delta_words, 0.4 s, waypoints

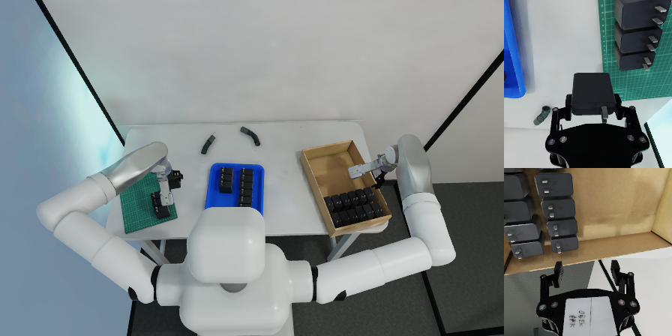R 480 1050 616, -2 98 21, -23 -21 95, 68. L -328 1085 621, -4 98 22, -98 0 -18, 56. Camera 1218, 0 85 53, 100 0 0

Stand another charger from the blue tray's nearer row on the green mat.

R right 0 open 1 L left 67 down 1 away 7 ccw 5 close 14
